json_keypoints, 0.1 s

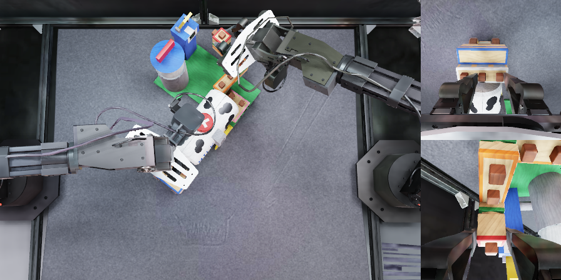R 321 -38 141, 41 49 -77, -76 65 0, 31. L 40 89 137, -1 -2 -100, 59 81 -2, 45. Camera 2 -9 844, 12 0 -99, 0 -100 0
{"right": {"points": [271.7, -96.3, 233.8, 340.6, -54.2, 141.5, 301.7, -21.4, 141.5]}, "left": {"points": [41.3, 91.2, 257.2, 59.6, 115.0, 136.6, 21.4, 62.8, 137.9]}}

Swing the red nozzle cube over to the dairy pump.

{"right": {"points": [267.6, -83.6, 238.0, 322.9, -28.9, 146.1, 307.2, -16.5, 146.2]}, "left": {"points": [43.6, 92.1, 256.0, 49.0, 98.9, 135.9, 37.3, 82.7, 136.1]}}
